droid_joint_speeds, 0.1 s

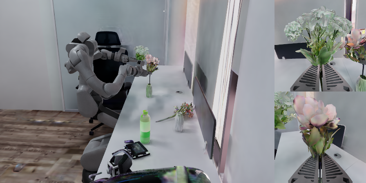R joints -47 -16 -63 -117 51 -41 -22, 476 327 221, 49 82 -29, 86 -51 1, 6. L joints 136 -2 -67 -157 -40 35 -24, 353 508 289, 96 17 -21, 15 -98 -13, 5. Camera 590 -1761 809, -10 93 -34, 99 11 0

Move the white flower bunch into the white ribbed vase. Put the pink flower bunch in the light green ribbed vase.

[-0.14, -0.08, -0.23, 0.30, -0.32, 0.44, 0.21, 1.00, 0.00, 0.00, 0.00, 0.00, 0.00, 0.00, 0.00, 1.00]
